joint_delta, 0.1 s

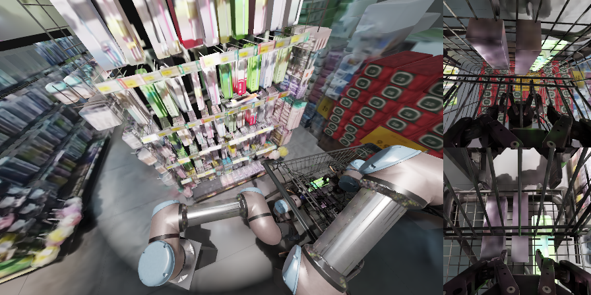R joints 56 -31 93 -146 -87 24, 597 -530 573, -5 9 -100, 85 53 0, 56. L joints 26 14 43 -231 -83 0, 537 -441 621, 53 -84 -8, 84 54 0, 88. Camera 106 19 1564, 59 25 -77, 24 -96 -13

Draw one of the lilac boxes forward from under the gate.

R500505498495500500501
